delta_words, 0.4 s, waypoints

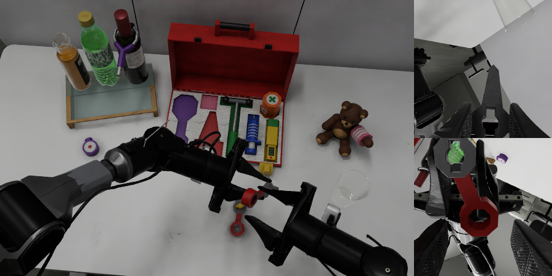R 92 704 201, -70 39 59, -37 50 -78, 52. L 103 750 249, 90 38 -20, 38 -49 79, 30. Camera 954, 0 91 42, 100 0 0

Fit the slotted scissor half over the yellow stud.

R left 8 down 7 away 9 tipright 1 close 1 L right 0 close 30
